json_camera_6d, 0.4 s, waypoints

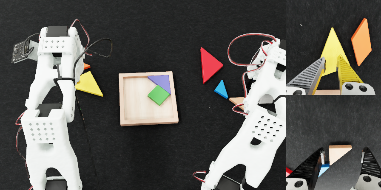R 226 7 572, -6 46 89, 9 89 -45, 41. L -138 -48 572, -4 38 92, -3 -92 38, 12. Camera 540, 3 -43 -90
{"right": {"position": [0.226, 0.007, 0.572], "rotation": [0.994, -0.050, 0.096, 0.088, 0.889, -0.450], "gripper": 0.041}, "left": {"position": [-0.138, -0.048, 0.572], "rotation": [-0.999, 0.013, -0.047, -0.030, -0.923, 0.383], "gripper": 0.012}}

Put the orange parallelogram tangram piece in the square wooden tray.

{"right": {"position": [0.226, 0.007, 0.572], "rotation": [0.994, -0.050, 0.095, 0.088, 0.889, -0.449], "gripper": 0.040}, "left": {"position": [-0.120, -0.042, 0.582], "rotation": [-0.999, 0.010, -0.046, -0.028, -0.915, 0.402], "gripper": 0.012}}
